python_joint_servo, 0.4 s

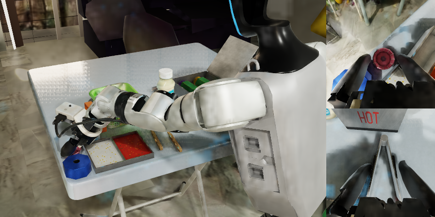R joints 10 -30 -33 -34 59 69 -21, 196 -296 15, 61 -17 -78, -28 -96 -1, 69. L joints -77 0 44 56 13 47 24, 437 154 18, 56 22 -80, 36 -93 -1, 57. Camera -261 594 571, 58 -66 -48, -75 -66 0
right.servo_j([0.174, -0.530, -0.582, -0.587, 1.034, 1.210, -0.371])
right.gripper.move(0.069)
left.servo_j([-1.347, -0.003, 0.775, 0.970, 0.230, 0.815, 0.427])
left.gripper.move(0.057)

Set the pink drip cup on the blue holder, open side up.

right.servo_j([0.177, -0.532, -0.575, -0.594, 1.024, 1.208, -0.376])
right.gripper.move(0.000)
left.servo_j([-1.350, -0.002, 0.778, 0.979, 0.230, 0.806, 0.429])
left.gripper.move(0.039)
